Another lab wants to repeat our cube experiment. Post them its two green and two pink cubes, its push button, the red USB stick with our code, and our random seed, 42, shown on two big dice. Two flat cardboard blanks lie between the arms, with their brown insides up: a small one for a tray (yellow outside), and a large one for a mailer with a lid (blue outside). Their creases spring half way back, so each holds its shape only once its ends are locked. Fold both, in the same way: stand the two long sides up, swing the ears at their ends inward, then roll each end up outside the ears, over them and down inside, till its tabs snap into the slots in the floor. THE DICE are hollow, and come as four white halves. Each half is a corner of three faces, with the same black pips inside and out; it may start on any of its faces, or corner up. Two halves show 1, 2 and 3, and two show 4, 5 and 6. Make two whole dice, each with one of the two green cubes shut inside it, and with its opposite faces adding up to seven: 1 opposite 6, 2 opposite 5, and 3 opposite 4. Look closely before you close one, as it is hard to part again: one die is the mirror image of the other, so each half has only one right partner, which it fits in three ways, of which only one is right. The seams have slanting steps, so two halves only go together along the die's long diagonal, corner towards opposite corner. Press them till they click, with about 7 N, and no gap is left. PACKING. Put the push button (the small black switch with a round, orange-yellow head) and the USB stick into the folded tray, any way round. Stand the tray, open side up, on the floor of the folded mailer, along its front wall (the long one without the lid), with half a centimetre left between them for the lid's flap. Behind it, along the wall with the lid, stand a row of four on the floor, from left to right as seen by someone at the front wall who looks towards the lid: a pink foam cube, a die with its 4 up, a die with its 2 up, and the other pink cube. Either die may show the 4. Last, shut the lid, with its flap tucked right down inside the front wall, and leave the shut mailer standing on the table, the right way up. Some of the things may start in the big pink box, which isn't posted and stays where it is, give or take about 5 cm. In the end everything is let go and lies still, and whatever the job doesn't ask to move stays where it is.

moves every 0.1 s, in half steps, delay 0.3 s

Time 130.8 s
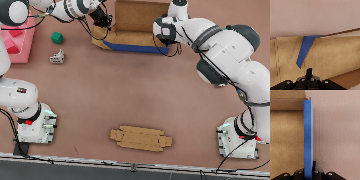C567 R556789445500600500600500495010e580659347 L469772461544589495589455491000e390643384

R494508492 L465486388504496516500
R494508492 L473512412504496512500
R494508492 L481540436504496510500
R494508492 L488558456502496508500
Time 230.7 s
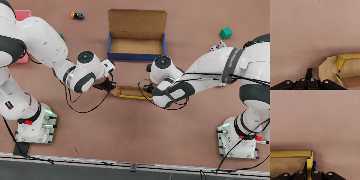C567 R532791365500600500600500491010e593637321 L470790370519598500598482490000e405631349

L536496502498498502500
L532496504498498498500
L516492506498498492514
L504486504496498488510
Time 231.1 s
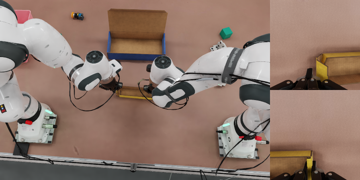C567 R532791365500600500600500491010e593637321 L477788369516599499598484491000e407631346

L492488506496500484526
L482492510498500484515
L482496510500500486515
L482500510500500494500
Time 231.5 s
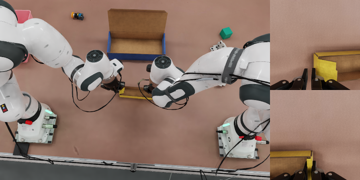C567 R532791365500600500600499491010e593637321 L480786368521598498597479492011e406631346

L488504506
L494506504
L496506502
L496506500
